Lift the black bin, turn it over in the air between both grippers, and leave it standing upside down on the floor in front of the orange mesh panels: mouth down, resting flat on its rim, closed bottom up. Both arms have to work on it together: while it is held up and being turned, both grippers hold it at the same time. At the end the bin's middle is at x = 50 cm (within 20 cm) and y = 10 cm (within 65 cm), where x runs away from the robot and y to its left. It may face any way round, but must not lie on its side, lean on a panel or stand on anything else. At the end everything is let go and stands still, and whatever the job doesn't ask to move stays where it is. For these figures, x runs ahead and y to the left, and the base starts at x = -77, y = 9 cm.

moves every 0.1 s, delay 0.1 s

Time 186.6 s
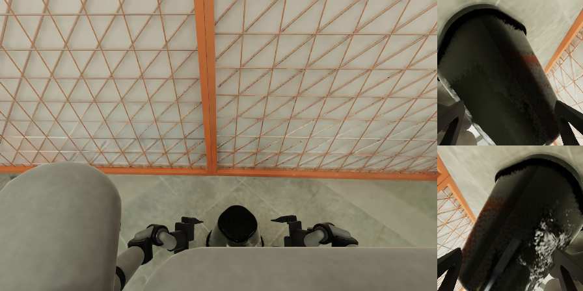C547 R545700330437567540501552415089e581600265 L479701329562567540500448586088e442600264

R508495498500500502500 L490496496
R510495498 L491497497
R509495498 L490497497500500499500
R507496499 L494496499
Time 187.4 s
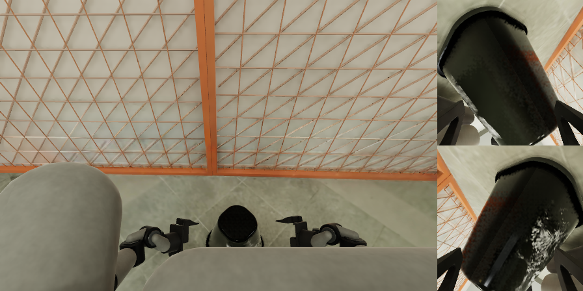C547 R548699329437566540501552415089e584599264 L476699327564566539500449586088e440599264

R501497500 L497499500
R501498499 L501499499
L505499498
L504500498
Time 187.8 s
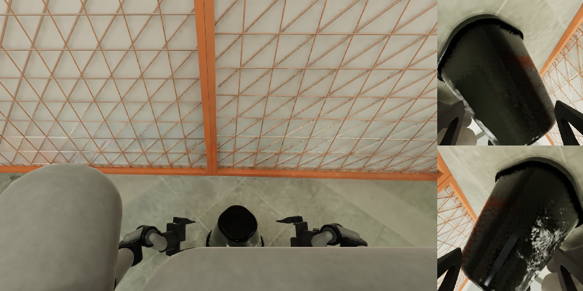C547 R549699329437566540501552415089e584599264 L474699328563566541499448585088e440599263

L503499498
hold
L498500500
L497499501
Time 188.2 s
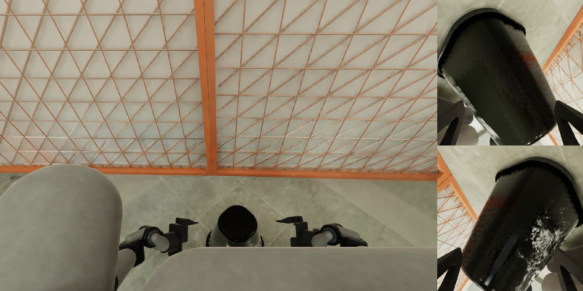C547 R549699329436566540500552415089e584599264 L476699327564565540500448586088e441600263

L498499501
hold
hold
hold
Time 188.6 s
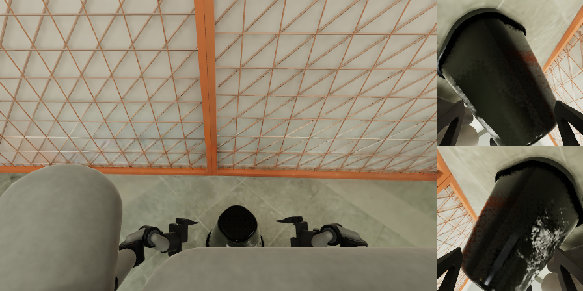C547 R549699329436566540500552415089e584599264 L475699327564565540500448586088e441600263

hold
hold
hold
hold
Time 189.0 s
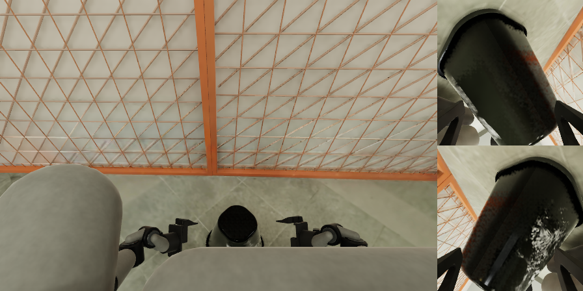C547 R549699329436566540500552415089e584599264 L475699327564566540500448586088e441600263

hold
hold
hold
hold
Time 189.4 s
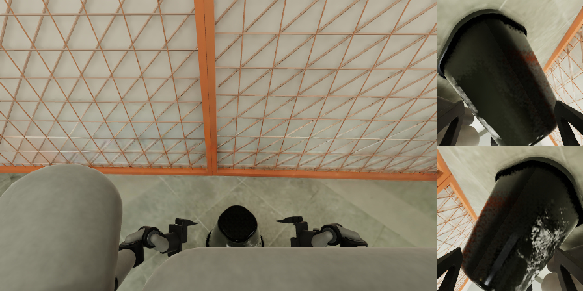C547 R549699329436566540500552415089e584599264 L475699327564566540500448586088e441600263

done
